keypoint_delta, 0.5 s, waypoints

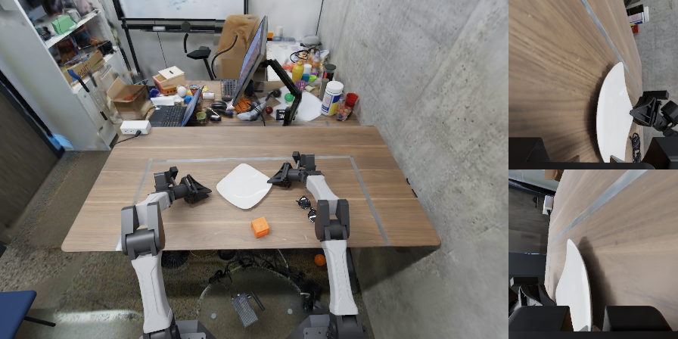R 83 859 662, -86 38 35, 43 90 7, 4. L -190 849 589, 72 40 57, 44 -90 7, 35. Camera 888, 1 76 65, 100 -1 0

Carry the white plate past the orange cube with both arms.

R500506496501503496497495494 L505514523510487492510497496
